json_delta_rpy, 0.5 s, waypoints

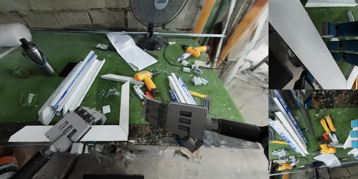R 467 -348 119, 57 -30 -77, -64 -74 -19, 133, tips -101 -37 149, -160 -195 131, -128 -210 130, -101 -231 127. L 411 8 64, 10 2 -99, 99 -6 10, 36, tips -102 48 144, -110 133 142, -72 131 134, -27 109 93. Camera 290 -193 582, 59 3 -81, 2 -100 -2

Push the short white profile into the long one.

{"right": {"position": {"x": -37.2, "y": 39.8, "z": -56.8}, "rotation": {"roll": 8.9, "pitch": 25.3, "yaw": -3.8}, "grip": 0.95, "thumb": {"thumb_x": 0.6, "thumb_y": -0.3, "thumb_z": -0.1}, "index": {"index_x": 0.3, "index_y": 0.4, "index_z": 0.3}, "middle": {"middle_x": 0.3, "middle_y": 0.3, "middle_z": 0.2}, "ring": {"ring_x": 0.5, "ring_y": 0.7, "ring_z": 0.4}}, "left": {"position": {"x": -1.5, "y": 1.4, "z": -24.1}, "rotation": {"roll": -1.0, "pitch": 1.0, "yaw": -1.0}, "grip": 0.21, "thumb": {"thumb_x": -0.2, "thumb_y": 0.3, "thumb_z": -0.1}, "index": {"index_x": -0.3, "index_y": 0.4, "index_z": 0.1}, "middle": {"middle_x": -0.3, "middle_y": 0.5, "middle_z": 0.2}, "ring": {"ring_x": -0.2, "ring_y": 0.4, "ring_z": 0.7}}}
